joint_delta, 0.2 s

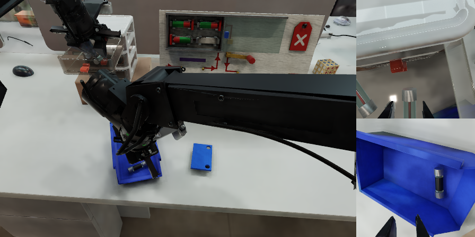R joints 63 125 110 -47 18 113, 298 143 106, 46 24 -85, -71 -48 -52, 19. L joints -3 122 133 -71 2 5, 511 265 215, 46 -6 -88, -14 -99 -1, 27. Camera -30 33 483, 74 3 -67, 5 -100 1

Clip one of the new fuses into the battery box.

R501492496502499501499 L500503506498500500475
